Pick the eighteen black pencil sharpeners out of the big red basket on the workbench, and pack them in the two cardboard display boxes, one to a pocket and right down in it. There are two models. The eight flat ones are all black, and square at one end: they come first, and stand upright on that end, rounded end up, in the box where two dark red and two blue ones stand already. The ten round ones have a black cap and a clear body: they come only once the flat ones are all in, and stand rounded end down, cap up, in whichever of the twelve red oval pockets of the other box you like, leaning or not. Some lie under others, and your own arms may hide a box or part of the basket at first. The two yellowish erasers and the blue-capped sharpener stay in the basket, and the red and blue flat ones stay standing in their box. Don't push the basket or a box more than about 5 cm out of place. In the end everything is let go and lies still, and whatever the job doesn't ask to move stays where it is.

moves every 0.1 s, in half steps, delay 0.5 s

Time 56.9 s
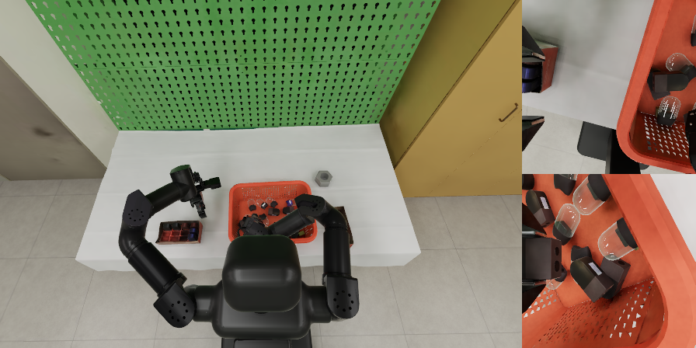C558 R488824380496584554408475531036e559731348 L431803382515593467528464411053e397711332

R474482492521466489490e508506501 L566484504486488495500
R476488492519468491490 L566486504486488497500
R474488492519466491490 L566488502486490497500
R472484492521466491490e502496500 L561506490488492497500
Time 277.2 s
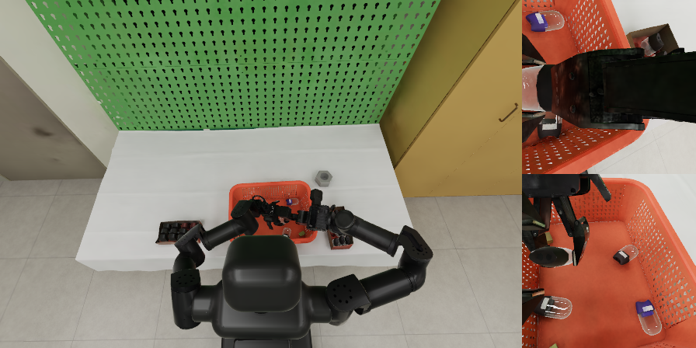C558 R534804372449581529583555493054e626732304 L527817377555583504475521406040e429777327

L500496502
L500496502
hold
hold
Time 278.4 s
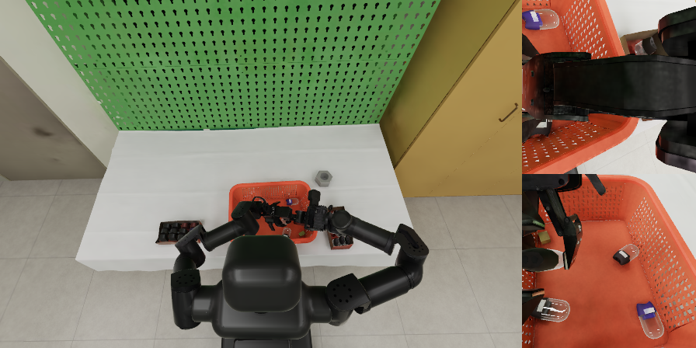C558 R533806373449581529583555492054e625734306 L529815376558582505478521405040e429778326

R500500500500500500477
R500500500500500500477
hold
L500500500498500500514
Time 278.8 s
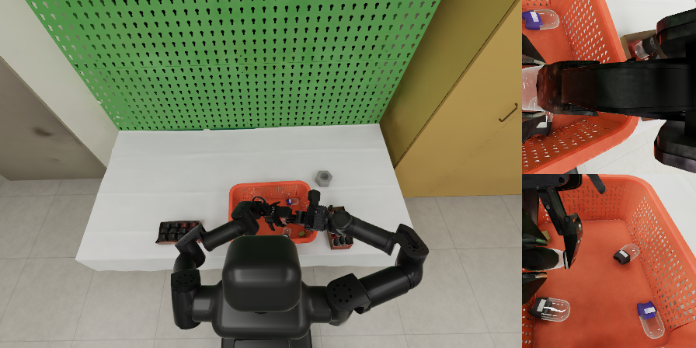C558 R533807373449581529583555492024e625734306 L529815376558582505478521405040e429778326

L500500500500500500514
L500500500500500500512
hold
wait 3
L482478501498494498500
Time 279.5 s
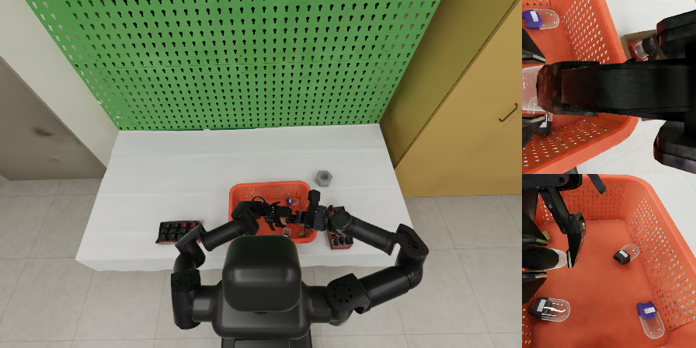C558 R533807373449581529583555492024e625734306 L529815376558582505478521405051e429778326

L462454499498490496500
L466458502500492496500
R512488497 L482486503498480494500
R527478492498500498490 L492506503497468492500
R541476493497498492490 L500516502495464490500
R544480495497496490490 L504520502495462490500
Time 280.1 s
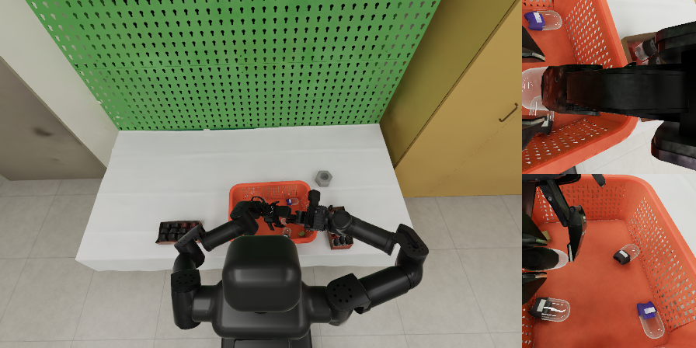C558 R533807373449581529583555492024e625734305 L527812376558581506481520404052e428778326

R550486501497496488490 L506524502495462488500
R554492502497496486490 L508524499495464488500
R552494503497496486490 L504526498493462487500
R552498503497496486490 L506524500493462487500
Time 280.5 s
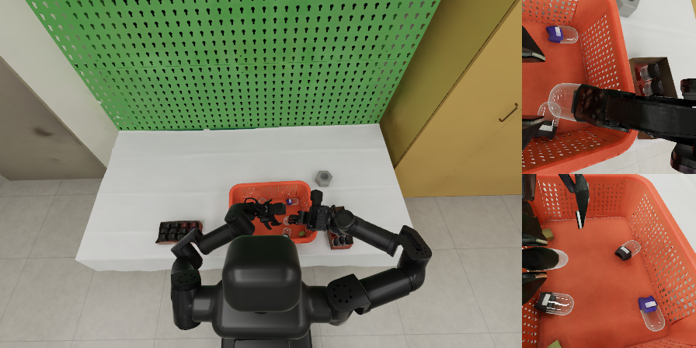C558 R536805371451583527584553492024e626732303 L523810378560579516499520402052e427781322

R552498503497496486490 L506524500493462487500
R554498502495496484490 L506524500495462488500
R552498501495496486490 L504526500493462487500
R550500501495496486490 L504528498493462487500e556518442
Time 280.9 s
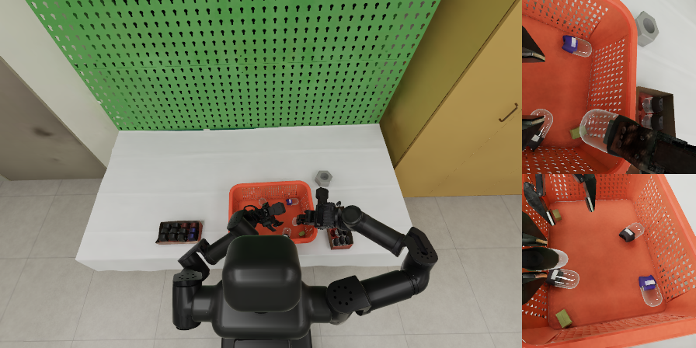C558 R546804370458588523589545493024e627730301 L523814380559575531527517405052e433789313

R552502500495496486490 L506530496488462493500e546508469
R552504500495496486490 L507532492484464497500
R552506501495496484490 L511528493480468505500
R552506501495494484490 L506528494475470512500
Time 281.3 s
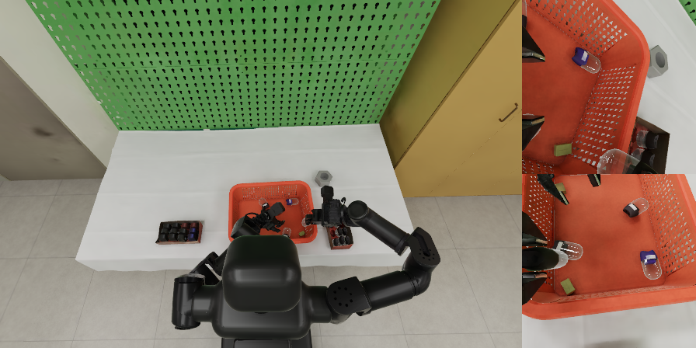C558 R557804369467593518594534495024e628728300 L524818382554571545553512416052e444795302

R550506499495494486490 L509528493471470516500e500464588
R552508500495496486490e498508504 L507532488465466520500e495454600
R550510499495496486490e498508504 L507534486458462521500e501448600
R548510499495496486490 L501538482454460525500e505442599
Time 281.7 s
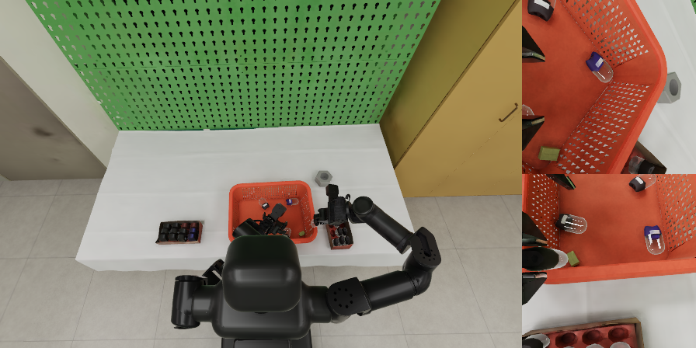C558 R568805369477596513597524496024e628727301 L526824380545573552573503432052e452797297

R548514499495496486490 L497542484454460527500e510440593
R544518499495496488490 L493540487460464527500e511442581
R534516498497496490490 L490530497474476522500e508454559
R520518499498498494490 L496518504489488513500
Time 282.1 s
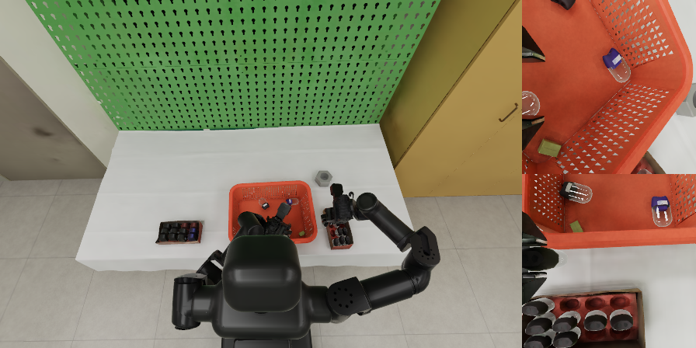C558 R578807369487599509599513499024e627727302 L530828378535581547581499442052e452793307

R510520499 L500510500491492507500
R506522498498498498490 L504508496492494505500
R506518498 L502506500496494506500
R504516498 L502506500496494504500
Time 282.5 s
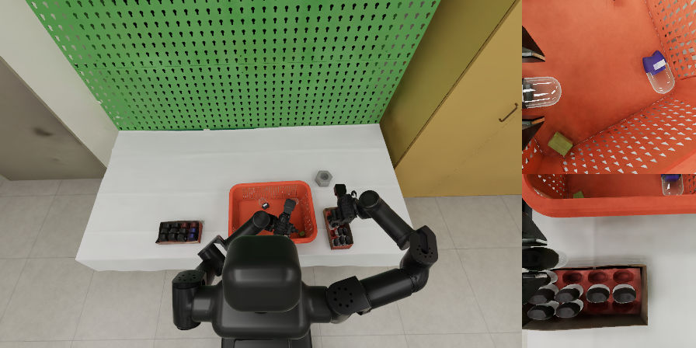C558 R587810368496600505600504502024e626728303 L531835374515594529593496462052e453784321

R506514498498500498490 L502506498494496504500
R506514498 L500506498494496504500
R506514500 L500504502496496504500
R504510498
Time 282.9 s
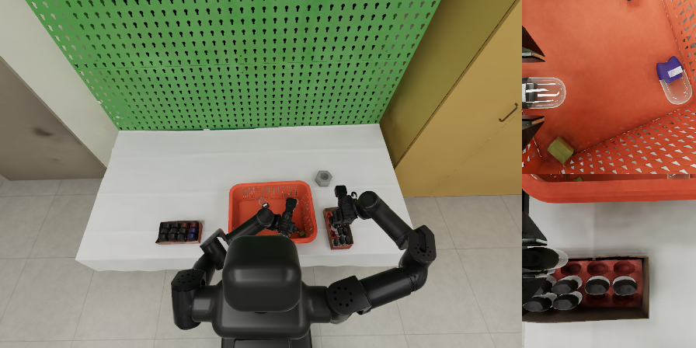C558 R590814369499600505600501503024e626729304 L532837373509597523595499468052e454780326

R500504498
hold
hold
hold
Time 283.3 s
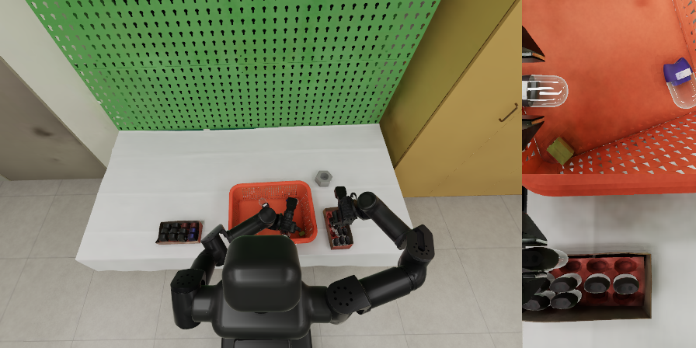C558 R591817368500600504600500503024e626730305 L532838372506598519596499472052e455777329

R498504502498498498490 L502506498
R500510504 L504512498
R500514504 L502514498
R502514500 L502514500e495480518
R500514500 L502514500e495478520
R500514500 L493514510
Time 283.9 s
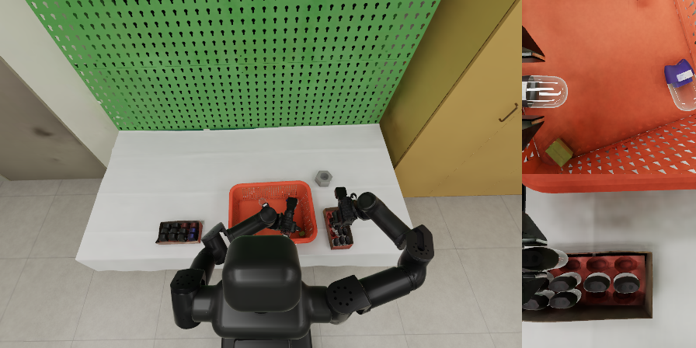C558 R591818368500600504600500503024e626730305 L532839373505598519596500472052e455776330

R500514500 L495514508
R502514500 L498516504
R502516500 L500514502e501484512
R502516500 L500514504e501482514
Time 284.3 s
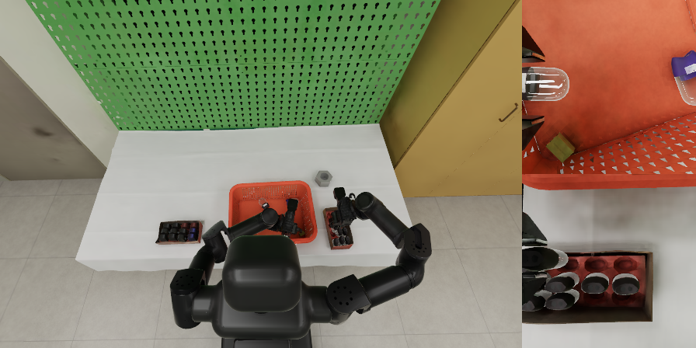C558 R591820369501600503600499504024e625731306 L534842371506598518596499472052e455774331

R502514500 L493514510
R502514500 L495514508
R504514500 L500514504
R504514500 L500514504
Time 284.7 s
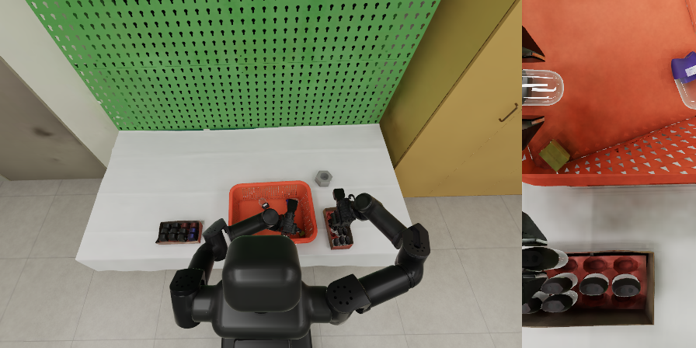C558 R591823369501600503600499504024e624732307 L534844372506598518596499472052e455772333

R504514500 L500514504
R504514500 L498514506
R504514500 L495514508
R504514500 L497514508
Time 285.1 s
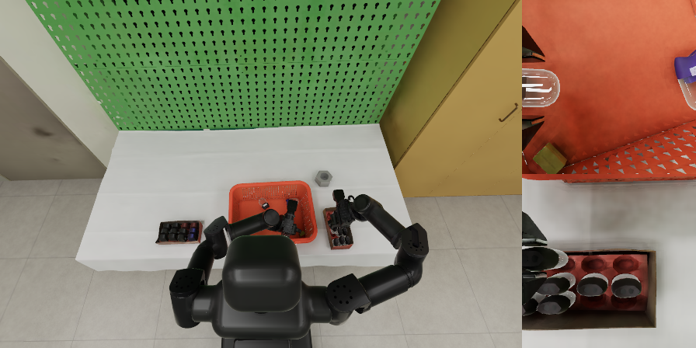C558 R592826369501600503600499504024e624732307 L533847373506598518596500472052e456770334

R504514500 L500508506
R504514500 L500504504
R502514500
R502516500
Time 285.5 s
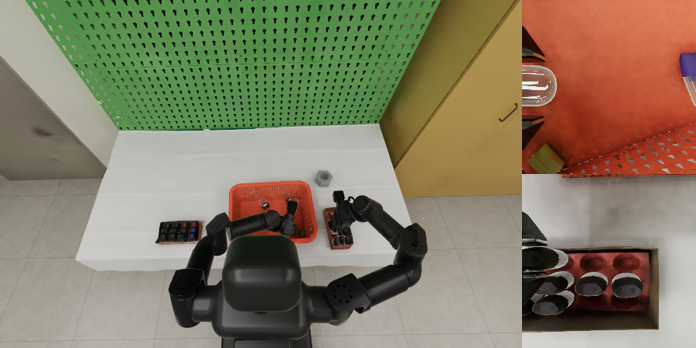C558 R592828369501600503600499504024e624733307 L534850373506598518596499472052e456767336

R502516500
R502514500
R500508500
hold
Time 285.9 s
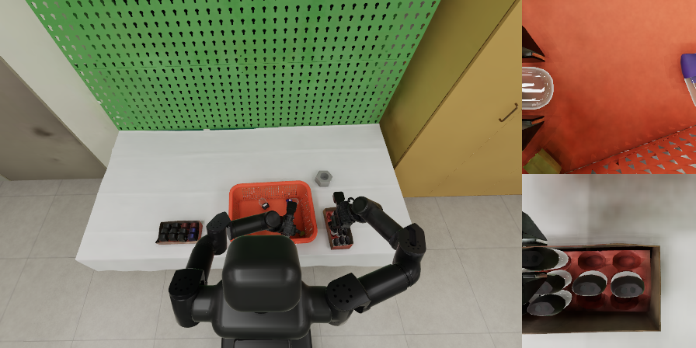C558 R593831369501600503600499504024e623734308 L533852374507598519596499472052e456767337

hold
hold
R502500500498500500532 L500500500500500500460
R502500500498500500532 L500500500500500500460
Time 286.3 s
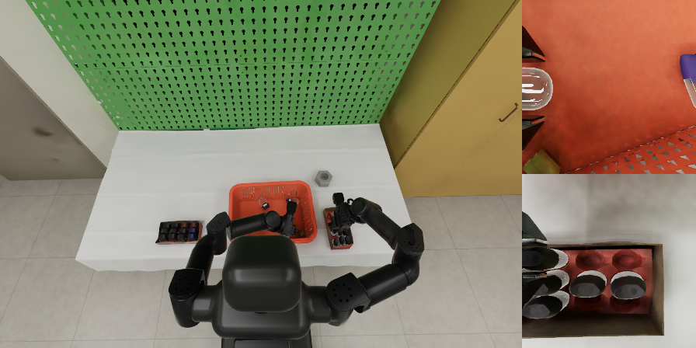C558 R593834369501600503600499504024e623735308 L533852374507598519596499472052e456767337

R500500500500500500527 L500500500500500500460
R500500502500500500510 L500500500500500500460
L500500500500500500460
L500500500500500500460
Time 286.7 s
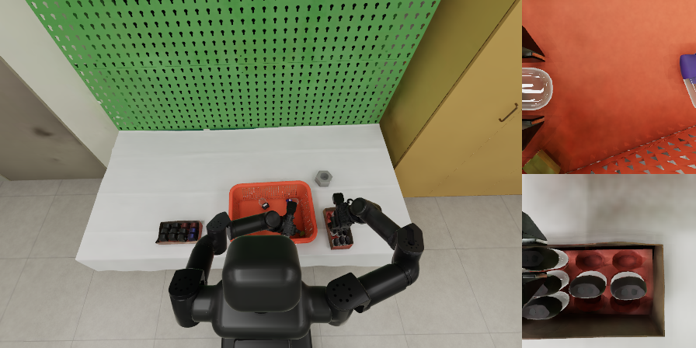C558 R593834369501600503600499504025e623735309 L533852374507598519596499472047e456767337

hold
hold
R500470500
R500440500
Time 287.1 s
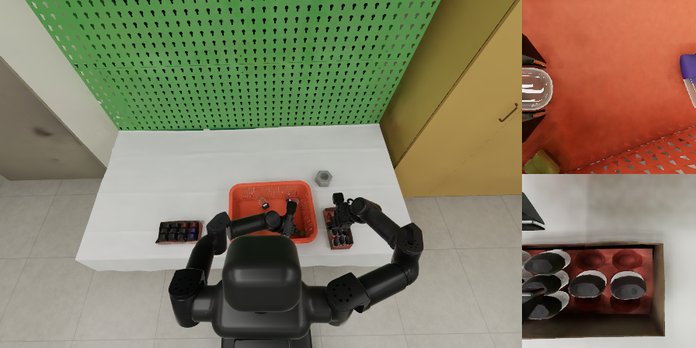C558 R593834369501600503600499503054e623735309 L533852374507598519596499472040e456767337

R494414506506502502500 L498466498
R485402507510502505500 L498430494498498498490
R470426506519504509500 L506424504495490486490
R455456507529508512500 L509438515490484475490
R450476499531508514500 L507458518488480471490
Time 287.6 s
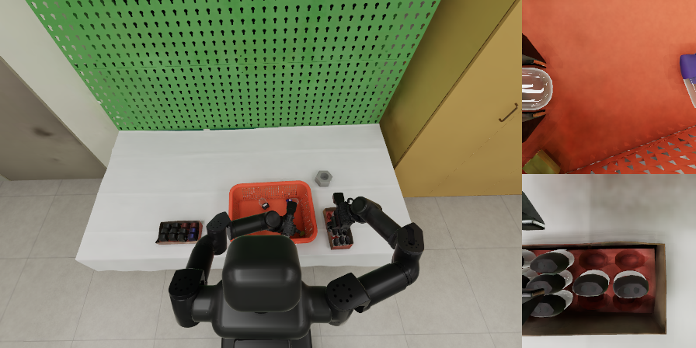C558 R593831368501600501600499504054e623734308 L533852374507598519596499472040e455766337

R450482495529506514500 L509468519488478471490
R452484495529508514500 L509476515486478471490
R450484495529508514500 L511476515484478471490
R450484493527508514500 L511476515484478471490
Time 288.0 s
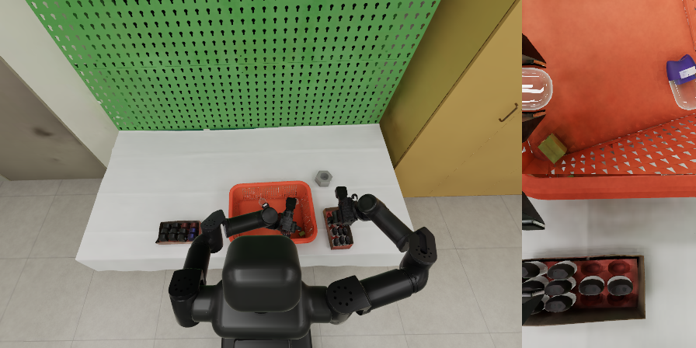C558 R589815370497599512600503500054e627729301 L534840374512598517597493477040e450765338

R450486493527506514500 L511474517486480471490
R450488493527506514500 L509474517486480471490
R451488491527508514500 L509474517486478471490
R451488491527508514500 L509476515486478471490
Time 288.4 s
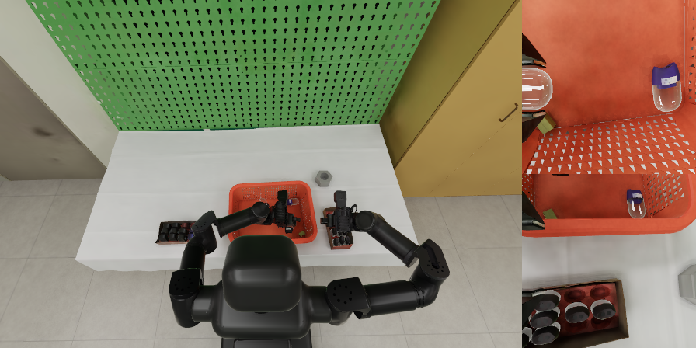C558 R579811371488593534599514496054e631728290 L536834378530595511595471493040e444767338

R449490489525508514500 L511476515486478471490e477510490
R449490489525508514500 L509476517486478471490e479508491
R447490490525506514500 L507476517488480471490
R446492492525506516500 L509476517486480471490
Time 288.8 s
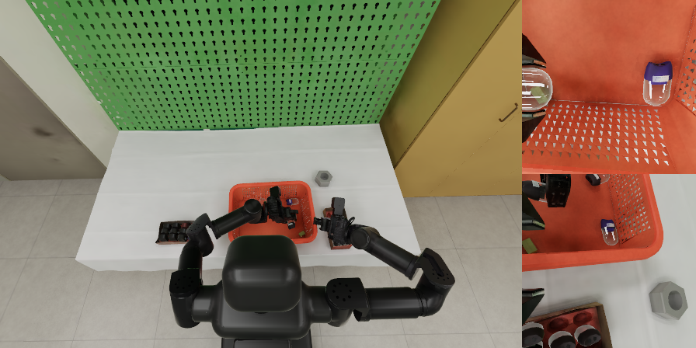C558 R569807372482582554597524495054e632728283 L539828382547588508587452511040e439769336

R446494494525506516500 L509476515486480471490
R453512511517504511500 L509476517486480471490
R464526526510504507500 L507480513486482475490
R478520527506502502500e484542527 L505486508491486483490
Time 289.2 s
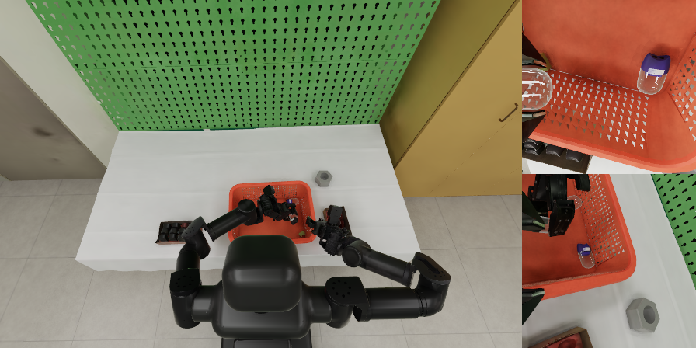C558 R560803372479566572594534495054e632731282 L541822385564576509572437529040e435772333

R487518521e489530513 L504490504495490488490
R494516524 L504490502495494490490
R495514522 L502492504495494492490
R495510520 L502494504497494492490
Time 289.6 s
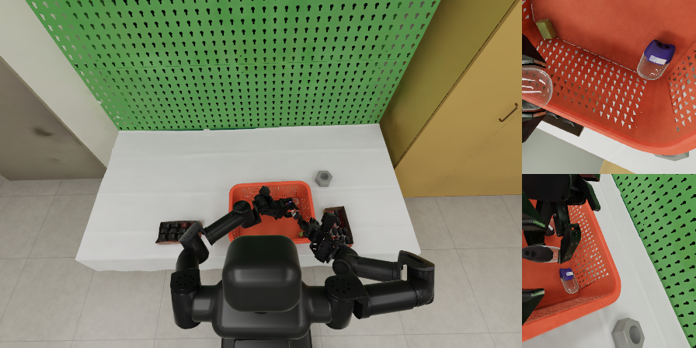C558 R550802374477552582590543498054e630739289 L543817389577563512553427544040e433775330

R497506516 L504496502497496492490e494496504
R497504516 L504494500496498494490e494494506
R497504516 L498496504498498498490
R495506516 L500496504496496496490
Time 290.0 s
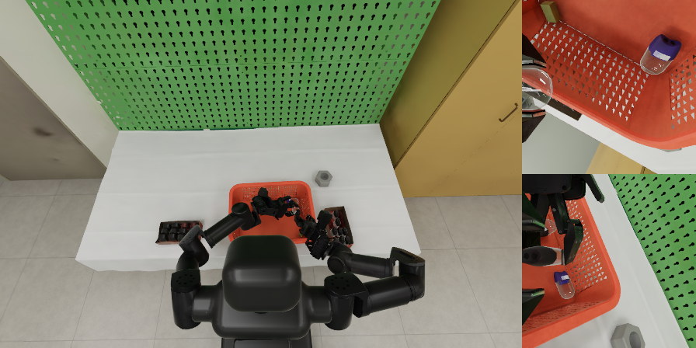C558 R548806379477551583590544498054e627744293 L544815391581557515543425550040e433777328

R497506514 L500496504496496494490
R497502508 L500498500
R500498504
hold
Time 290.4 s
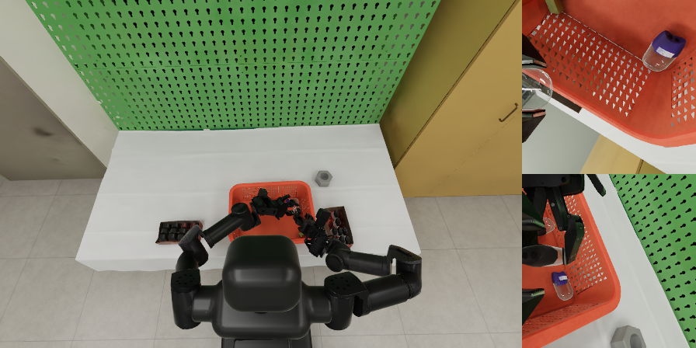C558 R547807382477551583590544498054e626746296 L545814391583553516538424553040e432777328

hold
hold
hold
hold
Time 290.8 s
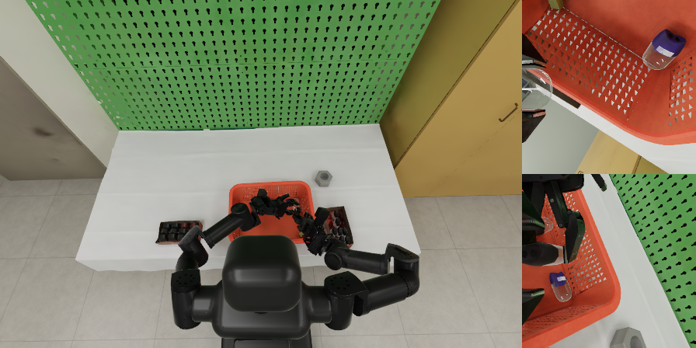C558 R546809383477551583590544498054e625747297 L545813392584551517536424555040e432778327

hold
R496500500500500500460
R492498501500500500460
R492498501500500502460
R498498502500500500475
R500500500500500500477
R500500500500500500477
R500500500500502500477
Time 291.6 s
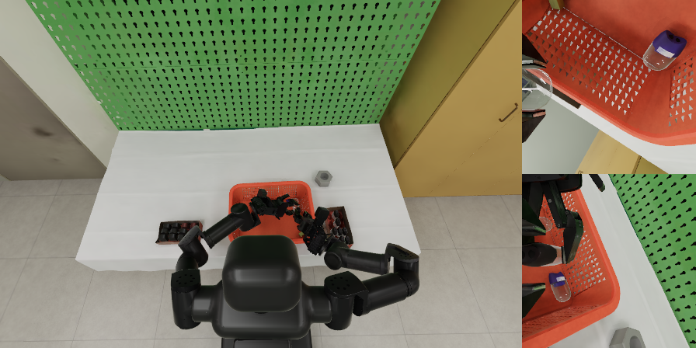C558 R546808384477550583590544498035e625747297 L545813392584551517535424555040e432778327

hold
hold
hold
hold
L502500500500500500514
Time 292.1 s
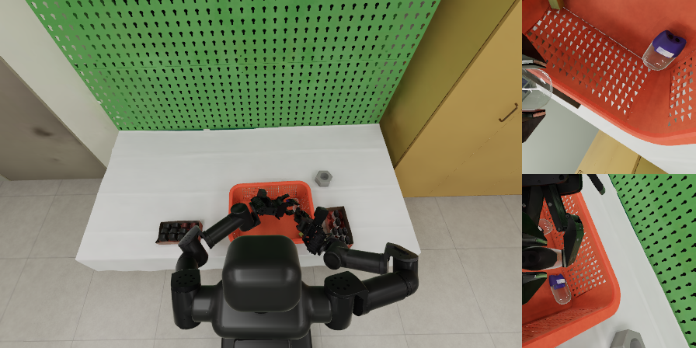C558 R545808384477550583590544498024e625747298 L545813392584551517535424555040e432778327

L502500500500500500514
L502500500500500500512
hold
hold
hold
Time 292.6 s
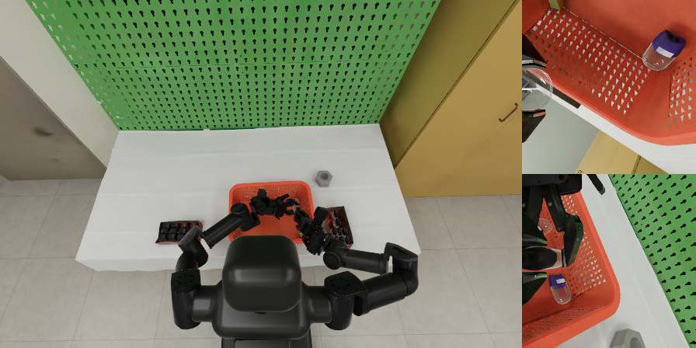C558 R545808384477550583590544498024e624748298 L545813392584551517535424555040e432778327

hold
L480490499
L462482495500500502500
R511490485496498498490 L444482500501498512500
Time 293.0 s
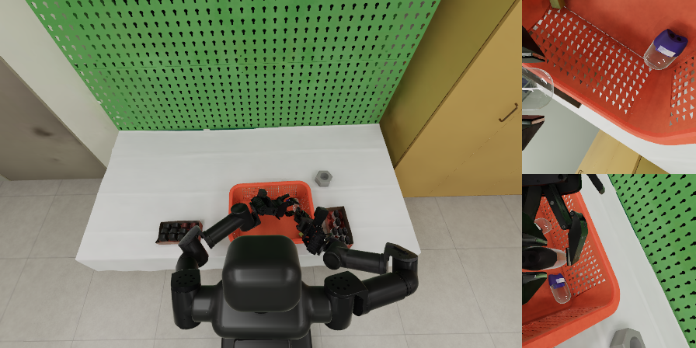C558 R545808384478550583590544497024e625748298 L545813392584551516535424555052e432778327

R520482469492496497490 L436488504503498518500
R540482479482494493490 L445500514502498526500
R553488492473492486490 L450514527502498534500
R562482508471492484490 L460518527504500536500
R559482514471492486490 L462520530504500536500e515482521
R561484516473492486490 L464522528504498536500e521484519
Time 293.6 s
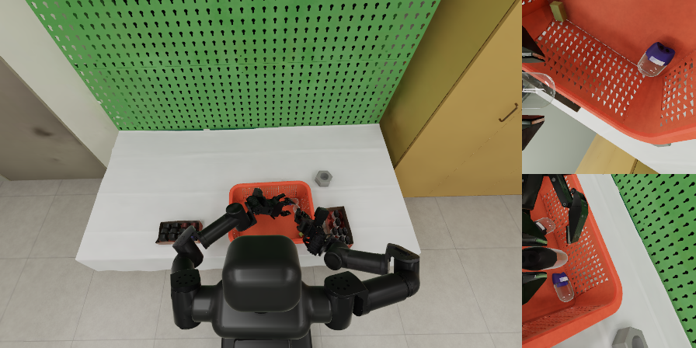C558 R546807381477553582590543497024e626745296 L538811391581556517539426555052e427777327

R561484516473492484490 L466520528504498536500
R559488514471492484490 L464522528502498536500
R559490516471492486490 L462520530502498536500
R559496516471492486490 L462522528504498536500
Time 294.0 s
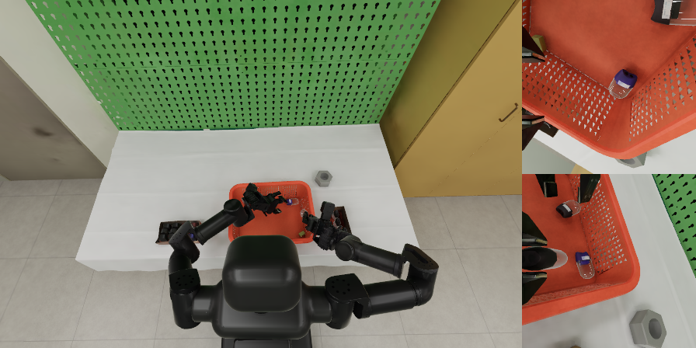C558 R556808378478571567594534495024e630735291 L527815395565573518555437555052e424773330

R559498516469492484490 L462522530503500538500
R555500514469492484490 L462522528501500538500
R555500514471492486490 L464520530504498536500
R557504512469492486490 L464524528504498536500
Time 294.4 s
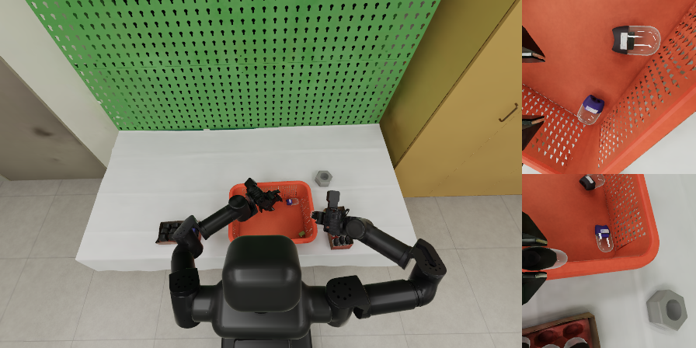C558 R568807378483587546597522495024e630730292 L519820400544588519569453555052e429769334

R555508510469492486490 L464528526502498536500
R532504508482496493490e475510542 L479518519501500522500e529472518
R518514507492498495490e484514523 L489518511501500510500e517478513
R510526501492498497490 L489522513503500508500
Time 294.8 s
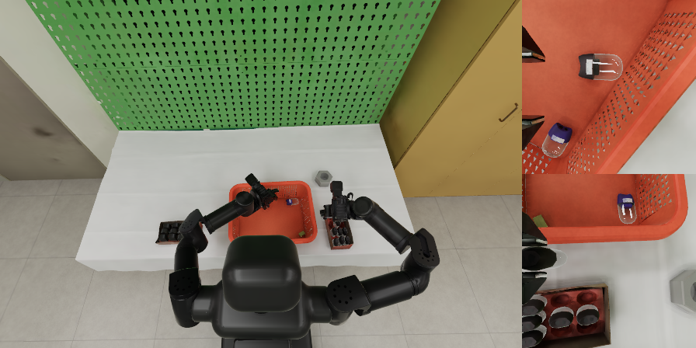C558 R579808379491597524599510498024e627730302 L511825405519596521579473555052e435764338

R508526499492498497490 L491526509501500508500
R508522499 L496522506
R508518499496500498490 L496516506
R508516499 L496516504500500504500
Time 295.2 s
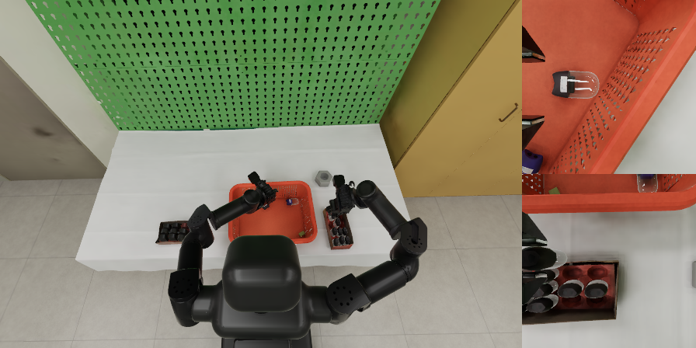C558 R588810380498600507600502502024e621730312 L506830409500598522582488555052e442760341

R506514498496500498490 L496516502
R506516498 L498516502
R506516498496498500490 L496516504500500502500e510492505
R504510496 L496512502e508490505
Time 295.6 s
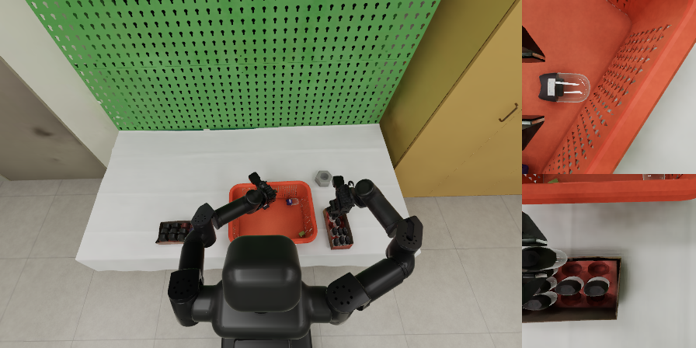C558 R589814381499600503600501503024e619732315 L505834411496597523583490555052e445759342

R502504498 L498500504
L498498504
hold
hold
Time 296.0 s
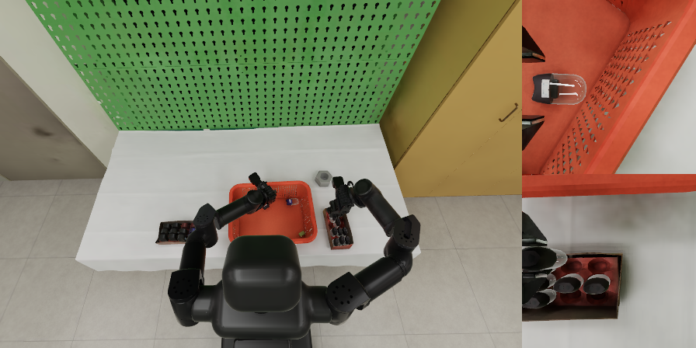C558 R590817381500600501600500503024e618733317 L504838411495597522583492555052e446759342

hold
R502506500500502496490 L500504504502500502500
R502512502503504492490 L500510506504500504500
R498514502 L502514506506502504500
